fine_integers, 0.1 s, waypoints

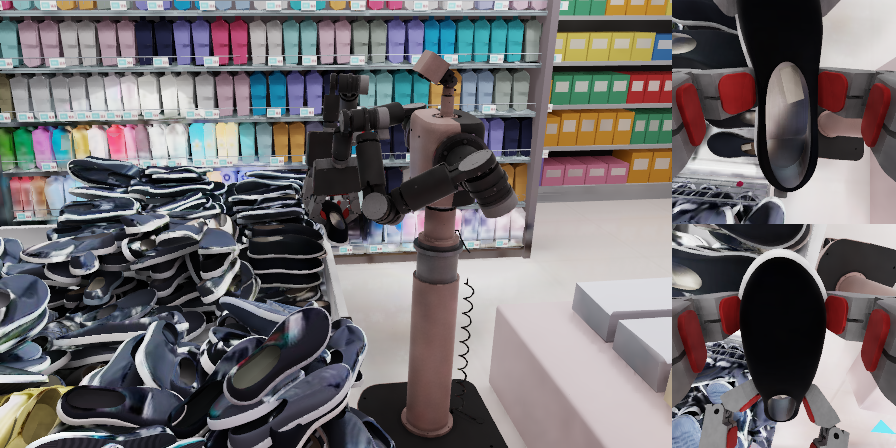R 371 -66 383, 8 14 -99, -98 -17 -10, 67. L 354 34 386, 3 -53 -85, -100 -7 1, 23. Camera 525 1774 1015, -10 -93 -34, -99 10 0
37140,-6567,38252,-22841,19195,443,6702,35363,3361,38641,19757,-18396,5524,2283

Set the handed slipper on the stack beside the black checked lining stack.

37162,-6376,38054,-22841,19170,502,1790,35383,3551,38845,19947,-18242,5489,5840
